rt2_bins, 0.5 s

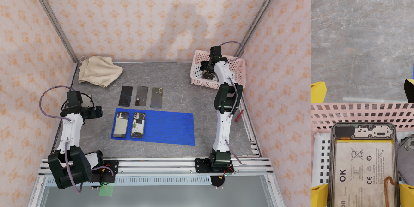R 608 -365 79, 54 -16 -83, -28 -96 0, 76. L 270 365 110, 49 4 -87, 9 -100 0, 86. Camera -166 27 945, 50 -2 -86, -1 -100 2

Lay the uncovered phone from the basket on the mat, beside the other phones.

0 109 137 173 125 121 128 102 128 128 128 128 128 128 22
